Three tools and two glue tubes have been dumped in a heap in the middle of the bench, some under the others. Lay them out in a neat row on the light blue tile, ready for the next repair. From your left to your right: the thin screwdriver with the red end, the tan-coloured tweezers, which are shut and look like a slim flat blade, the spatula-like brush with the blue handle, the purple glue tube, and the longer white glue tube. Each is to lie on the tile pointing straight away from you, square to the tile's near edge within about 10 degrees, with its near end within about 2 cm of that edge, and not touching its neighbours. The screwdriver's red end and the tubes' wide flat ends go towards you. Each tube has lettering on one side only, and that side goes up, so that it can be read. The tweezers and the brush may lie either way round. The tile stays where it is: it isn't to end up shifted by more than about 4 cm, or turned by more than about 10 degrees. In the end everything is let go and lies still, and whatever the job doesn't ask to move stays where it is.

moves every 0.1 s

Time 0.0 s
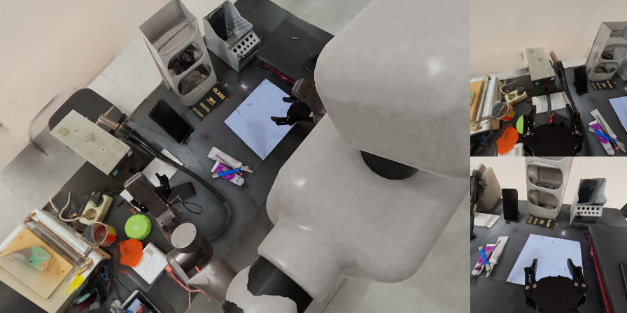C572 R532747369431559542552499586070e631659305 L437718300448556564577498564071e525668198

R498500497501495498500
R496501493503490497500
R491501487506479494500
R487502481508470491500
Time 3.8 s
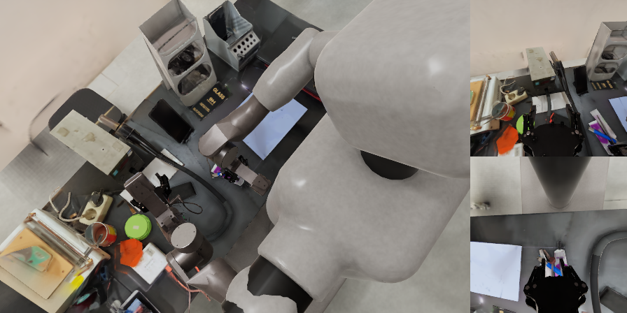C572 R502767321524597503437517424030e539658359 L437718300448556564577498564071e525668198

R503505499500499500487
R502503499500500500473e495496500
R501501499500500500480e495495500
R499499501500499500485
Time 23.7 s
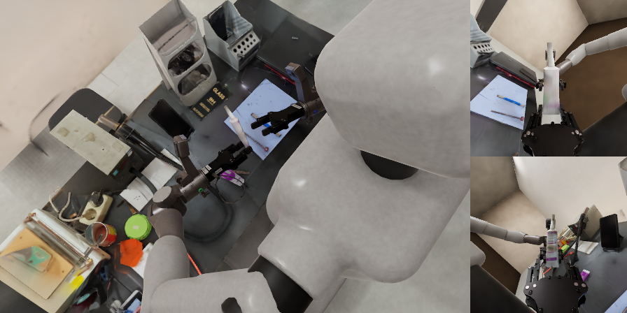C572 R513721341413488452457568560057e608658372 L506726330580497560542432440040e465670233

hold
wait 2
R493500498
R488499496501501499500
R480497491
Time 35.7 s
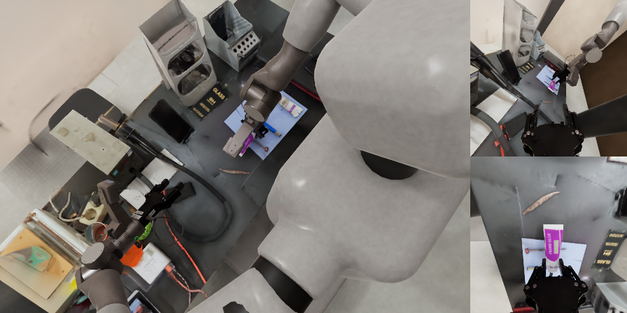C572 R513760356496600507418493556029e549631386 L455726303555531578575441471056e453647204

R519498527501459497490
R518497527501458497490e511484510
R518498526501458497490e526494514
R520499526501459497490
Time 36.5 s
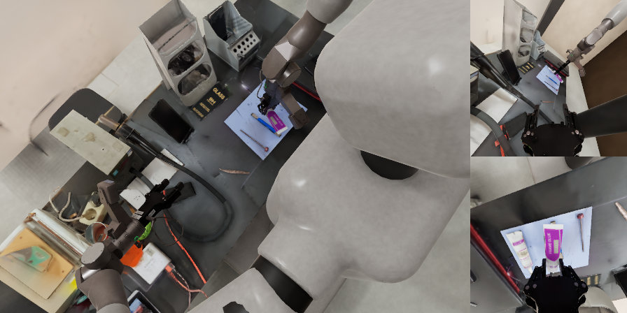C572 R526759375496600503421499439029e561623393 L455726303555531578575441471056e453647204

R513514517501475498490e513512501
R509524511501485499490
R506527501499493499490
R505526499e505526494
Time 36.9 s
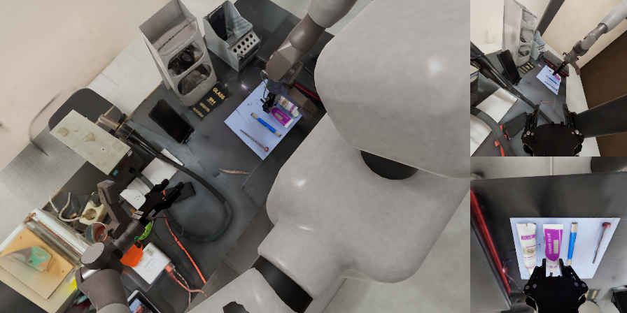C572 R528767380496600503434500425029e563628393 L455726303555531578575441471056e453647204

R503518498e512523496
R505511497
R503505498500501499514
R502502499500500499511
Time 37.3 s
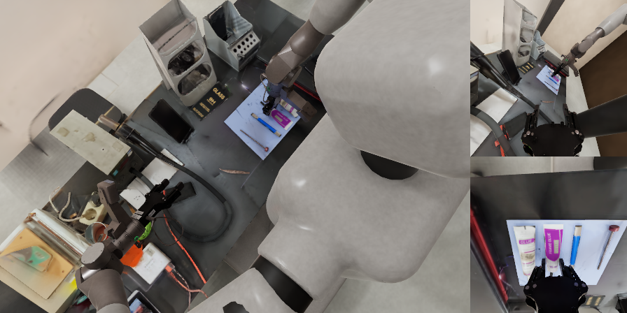C572 R529771380497600503434500425035e566633392 L455726303555531578575441471056e453647204

R501501498500500500508e504503500
R501501497e504503500
R503501497
R502501498
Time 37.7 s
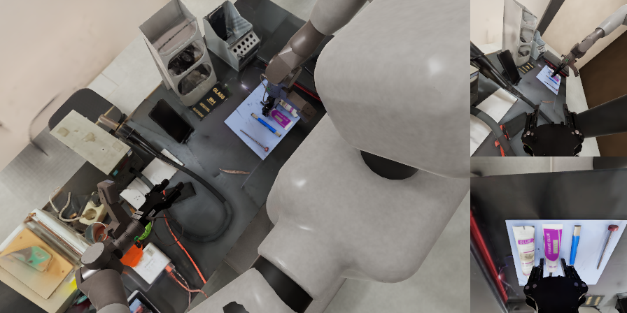C572 R528771379497600503434500425039e567634392 L455726303555531578575441471056e453647204

R502501499
hold
hold
hold
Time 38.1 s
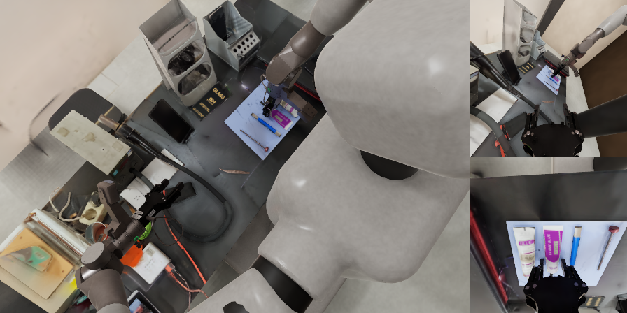C572 R529771379497600503434500425039e567634392 L455726303555531578575441471056e453647204

hold
R499493499
R499487498500502500500
R492481493499512500500e519499504
R487478488499520500500e521503503
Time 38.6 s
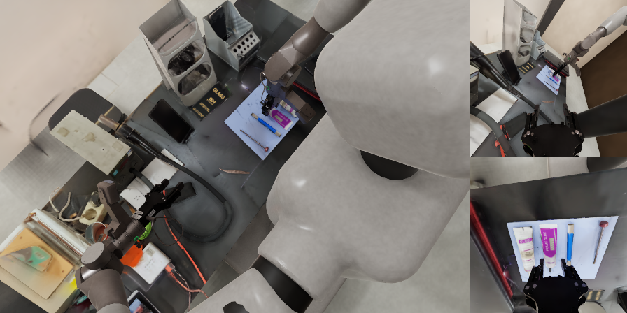C572 R528765377499600503426501433039e570633393 L455726303555531578575441471056e453647204

R482486476497529500500
R480493471496536499500
R478496467496537499500
R477497467497537499500
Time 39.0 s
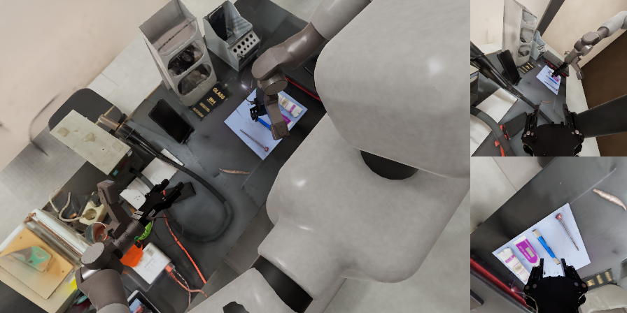C572 R520762367501600500402501480039e571638391 L455726303555531578575441471056e453647204

R478498466496538498500
R478498466496538499500e499527486
R479498468497538499500e501528484
R481499465496538499500
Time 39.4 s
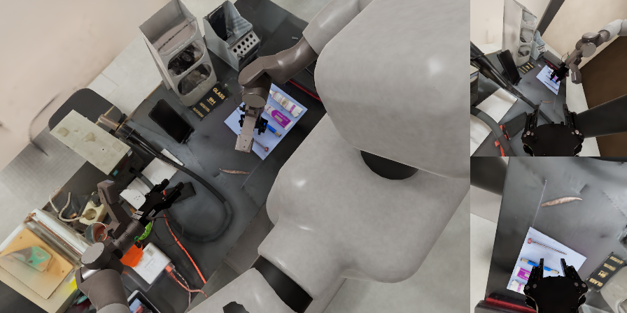C572 R511761355501600495407503537039e571649385 L455726303555531578575441471056e453647204

R481500465498538499494
R484500465500538499494
R486501463500538499500
R487502462500538499500
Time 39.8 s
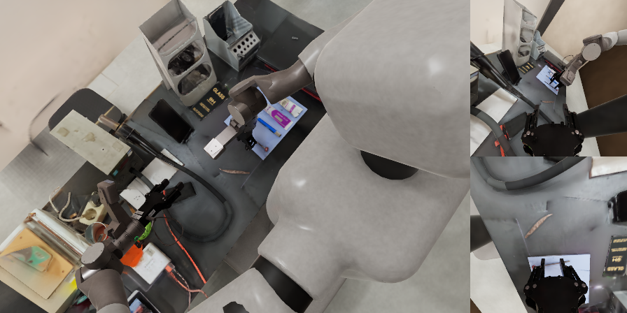C572 R503760343499600497442502581034e571661375 L455726303555531578575441471056e453647204

R488503461500538498492
R488501464501540498492
R487500467504544497495e490526460
R489500462503549495500e495535443
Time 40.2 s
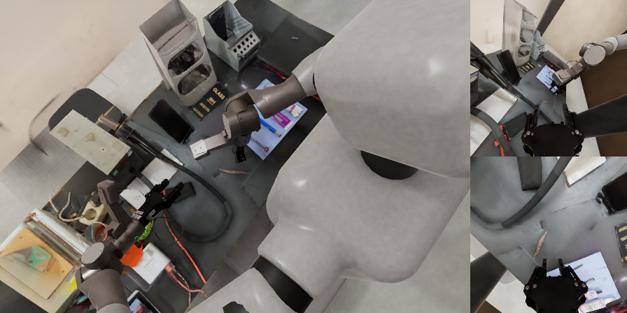C572 R497761333495600498476501597027e568667366 L455726303555531578575441471056e453647204

R495501464502544494500e496530447
R501501468501538493500e495523455
R506501477500525493500e496514470
R506501486499510496500e498506485
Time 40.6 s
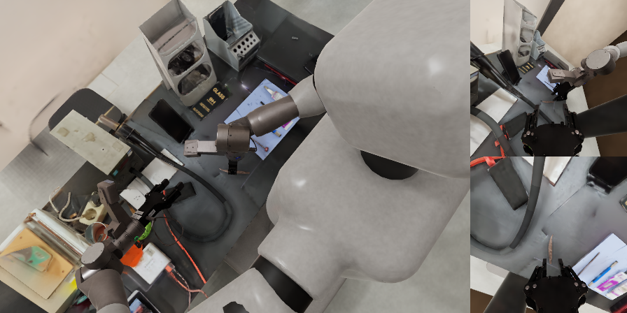C572 R496761325500600500513500599027e566674354 L455726303555531578575441471056e453647204

R501501496
hold
hold
hold
R500507501
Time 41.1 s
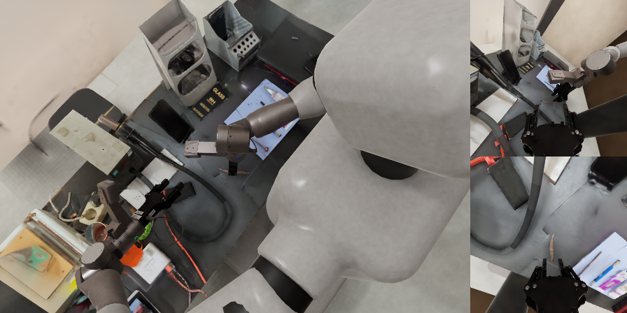C572 R496761324500600500514500599027e566674354 L455726303555531578575441471056e453647204

R500513501500501499500
R501518501
R499518501e488494507
R501516502e488493508
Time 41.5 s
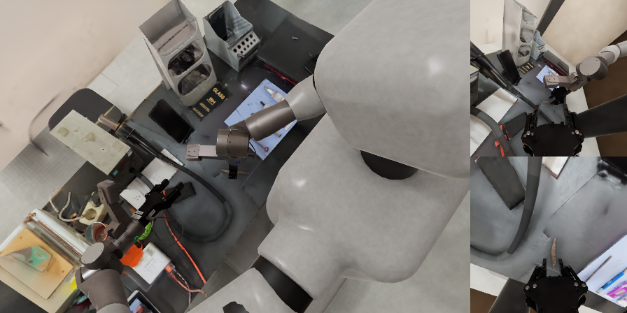C572 R497768323501600499515501599027e564674354 L455726303555531578575441471056e453647204

R500512505
R499507503
R499505501
R499506501
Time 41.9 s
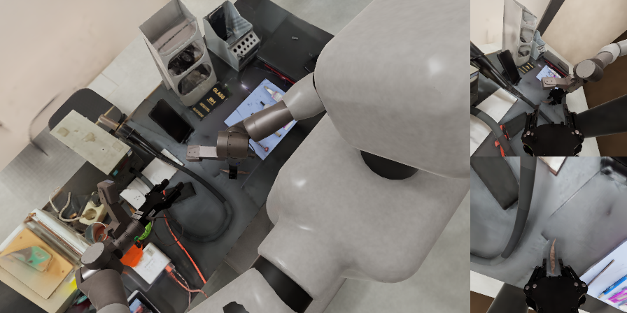C572 R497772324501600499515501599027e562673354 L455726303555531578575441471056e453647204

R500506502e492495504
R499505501e492495505
R498504503
R499504502
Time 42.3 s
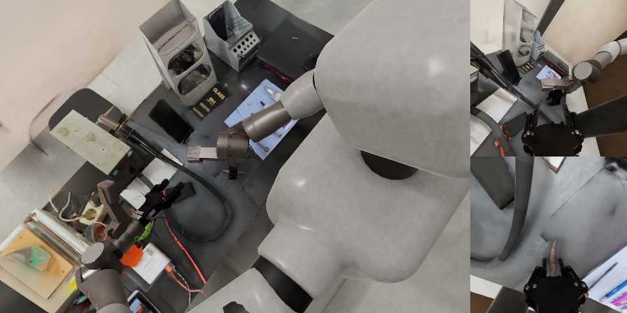C572 R497774324501600499515501599027e560672355 L455726303555531578575441471056e453647204

R499504501
R499503501501500500492
R501503501501501500492
R502503501500501500495
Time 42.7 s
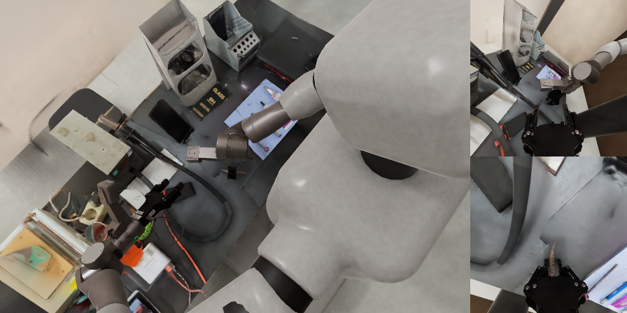C572 R495775325500600500515500599019e559672355 L455726303555531578575441471056e453647204

R503502500e497497504
R503502500e497497504
R504502500
R504502500
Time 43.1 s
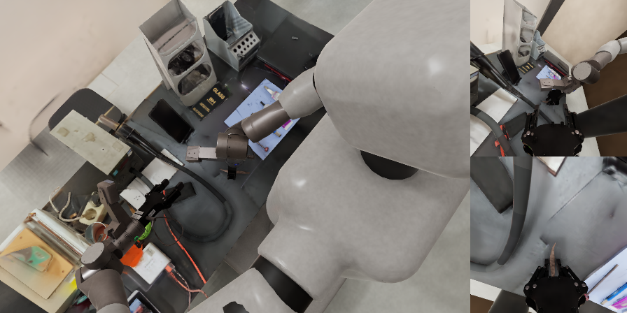C572 R495775325500600500515500599018e558671356 L455726303555531578575441471056e453647204

R504502500
R504502500
R504502500
R504502500
R504502500
R504502500500499499491
R504502500500499499491
R503502501500500499495
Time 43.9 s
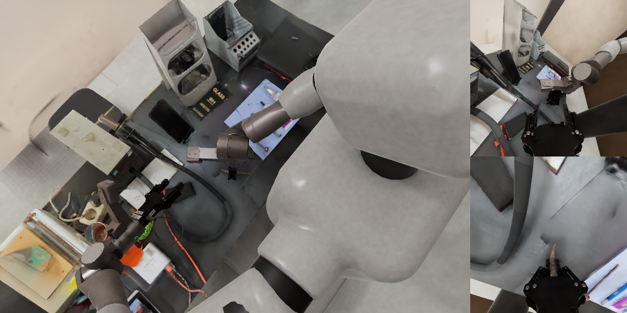C572 R496775324500600500515500599012e558671356 L455726303555531578575441471056e453647204

R502501501
R502501501
R502501501
R502494501
R503487501
R501474500
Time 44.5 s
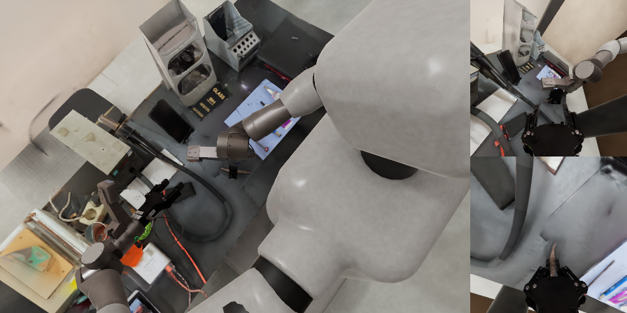C572 R497771325501600500515500599012e560671357 L455726303555531578575441471056e453647204

R502464499
R500469499
R499478499e500493512
R500490500e497494509
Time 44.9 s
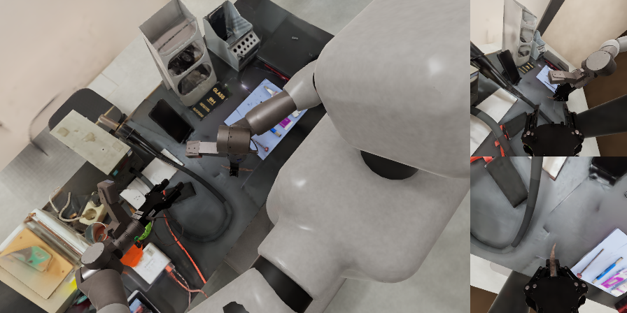C572 R497761323501600499516501599012e562670361 L455726303555531578575441471056e453647204

R498496504
R500499503
R500499502
R499499502
R499500502
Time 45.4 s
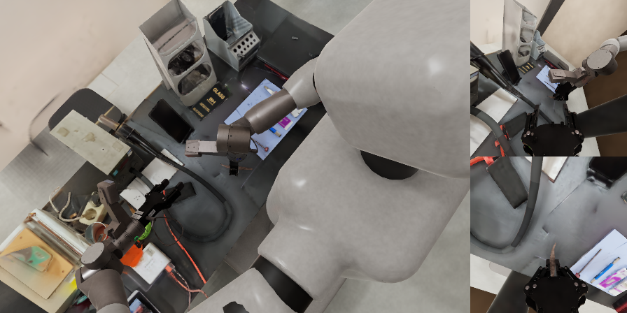C572 R497760324501600500515500599012e562669362 L455726303555531578575441471056e453647204

hold
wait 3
R505500507500503500500
R510500514500506500500
R521500528500513500500
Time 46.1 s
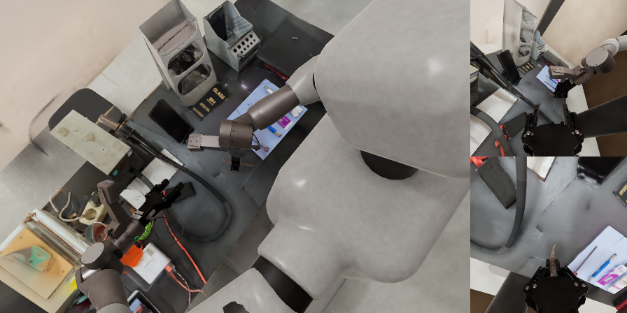C572 R500760329500600500522500598012e566668364 L455726303555531578575441471056e453647204

R529501538500519500500
R536502547501522500500
R538501549500523500500
R536505545500521500500
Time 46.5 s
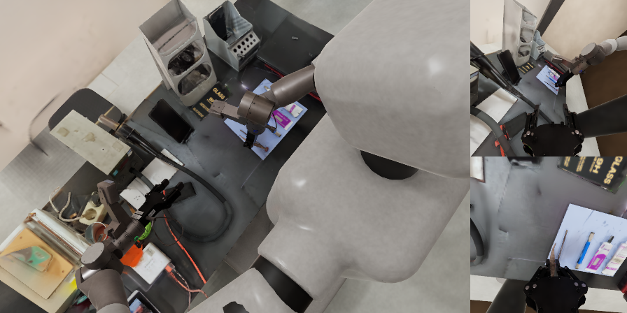C572 R513760347500600501551500586012e581665371 L455726303555531578575441471056e453647204

R532509541500519500500
R522518524500512499500
R513525514500507499500
R506524503
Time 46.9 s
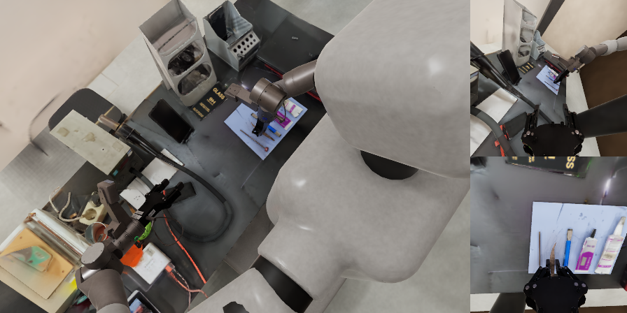C572 R520768358500600501564500577012e588663373 L455726303555531578575441471056e453647204

R504521499
R501514497
R501508497
R500503498500500500509
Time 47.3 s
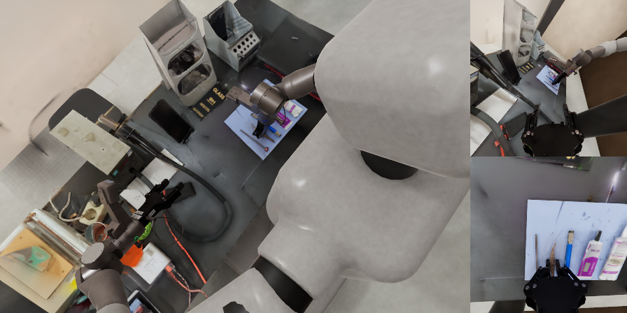C572 R521772358500600501564499576012e587665372 L455726303555531578575441471056e453647204

R500501497500500500509
R500501497500500500506
R500501497
R500501497
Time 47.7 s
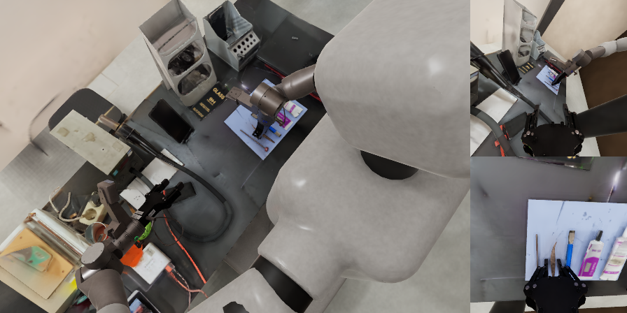C572 R520773357500600501565499576020e587665371 L455726303555531578575441471056e453647204

hold
hold
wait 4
R500493500
R500486500
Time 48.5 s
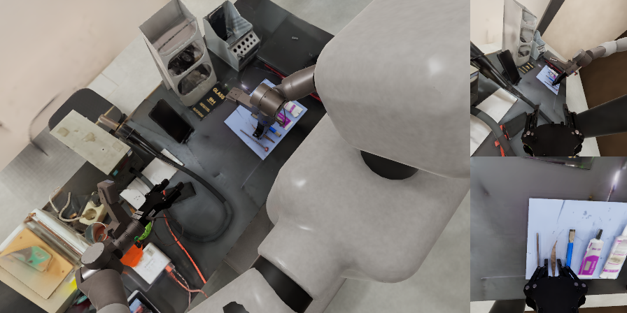C572 R521771357500600501564499576020e588664372 L455726303555531578575441471056e453647204

R504472502499500500514
R508461504499500500514
R513457508500500501534
R517458508501500501527
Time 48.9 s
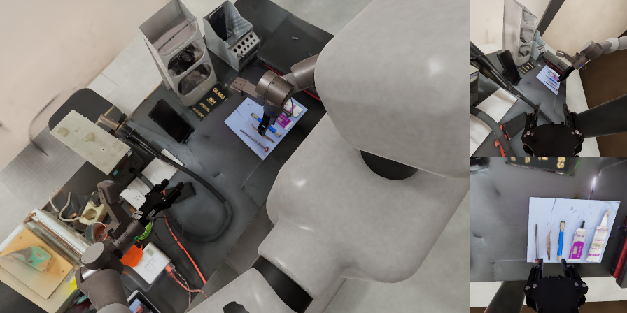C572 R525756358501600500564499576049e595659376 L455726303555531578575441471056e453647204

R516470507501500501528
R511481504500500501515
R506491503499500500508
R502497502
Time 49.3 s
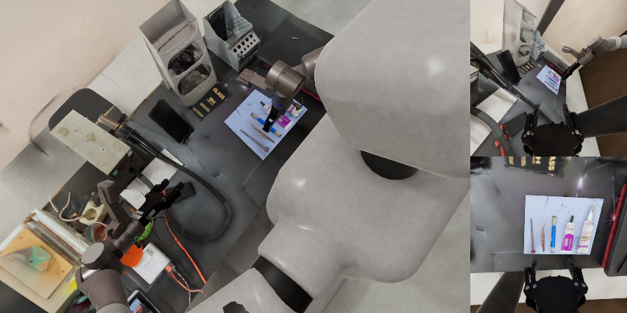C572 R529750359500600500564499577070e600654379 L455726303555531578575441471056e453647204

hold
hold
hold
hold
